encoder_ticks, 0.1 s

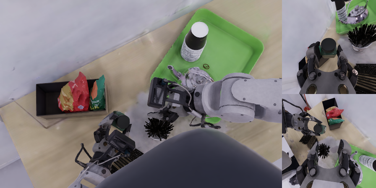R joints -78 -19 52 -130 -34 0 27, 333 -127 236, 47 63 -62, 77 -64 -6, 64. L joints 95 -74 -59 -100 119 -17 6, 345 -26 167, 61 -74 -27, -76 -44 -48, 51. Camera 183 -3 1096, 21 -12 -97, -50 -86 0
1160,1836,2635,573,1658,2052,2358,64,3134,1204,1381,911,3404,1860,2119,51

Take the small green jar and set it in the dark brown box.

1076,1896,2624,557,1612,2106,2232,65,3123,1207,1356,955,3353,1832,2147,41
